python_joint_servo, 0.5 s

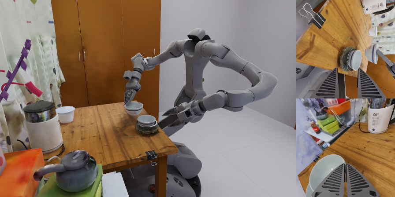R joints -47 -51 -42 -128 107 -51 -39, 505 50 164, 46 61 -64, 62 -74 -25, 3. L joints 135 53 -47 -107 -150 70 29, 324 275 125, 42 -70 -57, 30 -49 82, 58. Camera 756 1163 614, -31 -88 -34, -94 34 0
right.servo_j([-0.821, -0.894, -0.728, -2.236, 1.859, -0.888, -0.673])
right.gripper.move(0.003)
left.servo_j([2.353, 0.922, -0.820, -1.868, -2.616, 1.224, 0.503])
left.gripper.move(0.058)

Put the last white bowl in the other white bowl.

right.servo_j([-0.794, -0.839, -0.790, -2.275, 1.784, -0.976, -0.560])
right.gripper.move(0.000)
left.gripper.move(0.060)
